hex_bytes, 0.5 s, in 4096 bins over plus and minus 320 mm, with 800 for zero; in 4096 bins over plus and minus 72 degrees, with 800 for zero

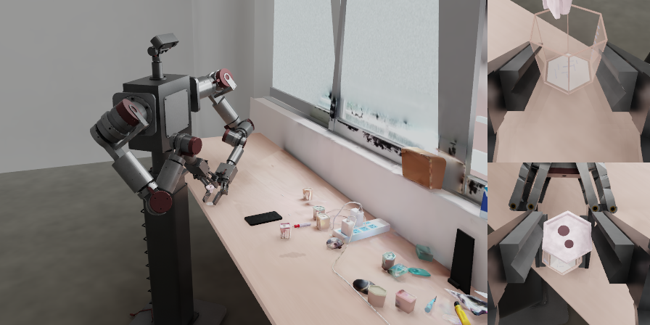R -143 772 1839, 32 75 59, 88 -1 -47, 38. L -149 852 1839, -41 53 -74, -87 0 49, 39. Camera 869, 0 34 94, 100 0 0

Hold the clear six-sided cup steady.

7907D887E8008077FEB93800800800800800800981
